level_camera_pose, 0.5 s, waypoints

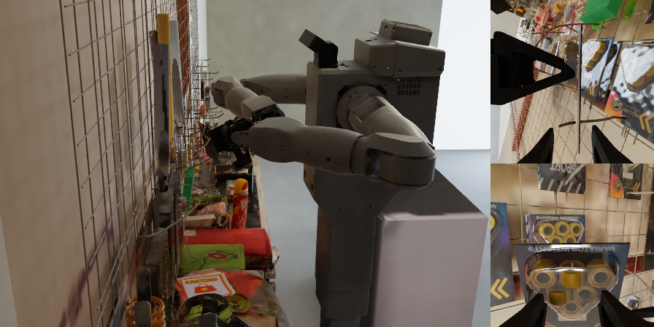R -95 563 1703, -85 25 -46, 48 0 -88, 42. L -81 514 1632, -39 34 86, -83 27 -48, 32. Camera 1078, 0 34 94, 100 0 0
R476641676415525454548500412042 L480628658461534586417527452032

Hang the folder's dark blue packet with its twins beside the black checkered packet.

R469644672409519463538501408000 L490624648460532586417527452033
